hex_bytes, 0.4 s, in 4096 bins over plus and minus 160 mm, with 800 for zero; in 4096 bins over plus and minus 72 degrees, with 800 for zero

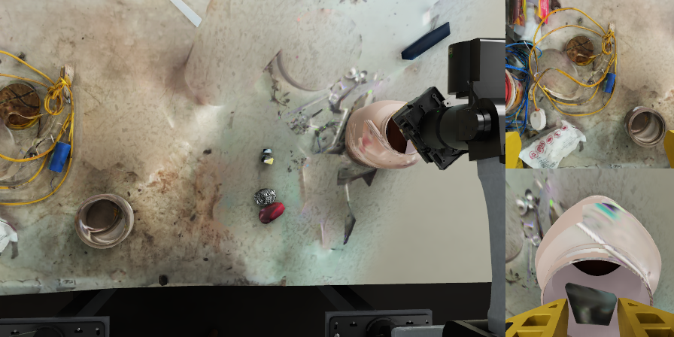R 307 688 76, -1 100 9, 64 7 -77, 29. L -342 552 -16, 2 88 48, 100 -1 -3, 93. Camera 860, 8 100 2, 100 -8 0

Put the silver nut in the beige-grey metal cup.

8047FB7FA8018007F88C4800800800800800800000
